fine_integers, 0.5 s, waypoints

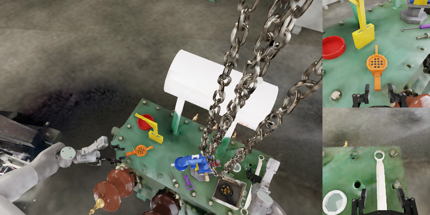R 599 -283 28, 72 -5 -69, -5 -100 1, 62. L 414 335 41, 58 -64 -50, -74 -67 1, 36. Camera 149 0 1107, 47 22 -86, 43 -90 0
59858,-28308,2764,28580,-635,12224,6216,41360,33456,4109,22091,-9664,12680,3631

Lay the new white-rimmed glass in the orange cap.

58553,-27028,5185,28748,-614,11789,6358,41575,33226,4463,21989,-9675,12763,3648
